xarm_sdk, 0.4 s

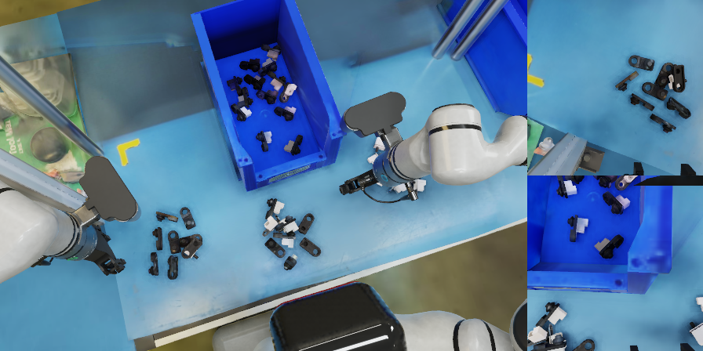R 282 -182 103, 13 10 -99, 10 -99 -9, 47. L 289 277 149, 0 0 -100, -95 -32 0, 44. Camera 134 53 908, 26 -8 -96, -30 -95 0
right.set_servo_cartesian([281.9, -182.2, 102.8, -174.9, -8.3, 5.3])
right.set_gripper_position(643)
left.set_servo_cartesian([288.6, 277.3, 149.4, 179.8, -0.1, -71.1])
left.set_gripper_position(598)

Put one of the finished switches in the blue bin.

right.set_servo_cartesian([287.1, -153.0, 98.1, -177.9, -7.7, 25.8])
right.set_gripper_position(654)
left.set_servo_cartesian([288.6, 277.3, 149.4, 179.8, -0.2, -71.1])
left.set_gripper_position(611)
